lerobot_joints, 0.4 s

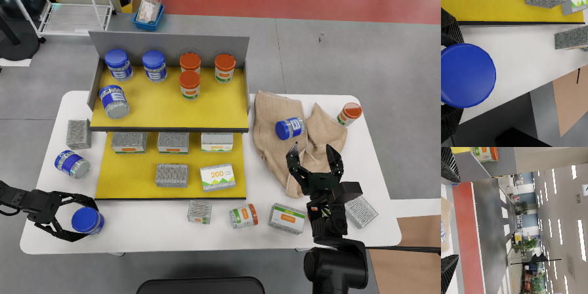R joints 18 -2 -13 -120 -16 8 9, 503 -311 210, 100 0 0, 0 -99 -15, 95. L joints -22 68 -48 -72 21 -34 -72, 302 327 31, -16 -69 -71, -97 24 0, 67. Camera 149 -2 866, 44 -6 -89, -2 -100 6
{"right_j1.pos": 17.9, "right_j2.pos": -2.4, "right_j3.pos": -12.9, "right_j4.pos": -119.9, "right_j5.pos": -16.0, "right_j6.pos": 8.0, "right_j7.pos": 9.1, "right_grip.pos": 100, "left_j1.pos": -22.1, "left_j2.pos": 68.2, "left_j3.pos": -48.0, "left_j4.pos": -71.8, "left_j5.pos": 20.9, "left_j6.pos": -33.9, "left_j7.pos": -72.2, "left_grip.pos": 71}

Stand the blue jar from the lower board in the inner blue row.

{"right_j1.pos": 17.9, "right_j2.pos": -2.4, "right_j3.pos": -12.9, "right_j4.pos": -119.9, "right_j5.pos": -16.0, "right_j6.pos": 8.0, "right_j7.pos": 9.1, "right_grip.pos": 100, "left_j1.pos": -22.0, "left_j2.pos": 69.6, "left_j3.pos": -47.9, "left_j4.pos": -74.0, "left_j5.pos": 21.9, "left_j6.pos": -32.4, "left_j7.pos": -72.6, "left_grip.pos": 28}
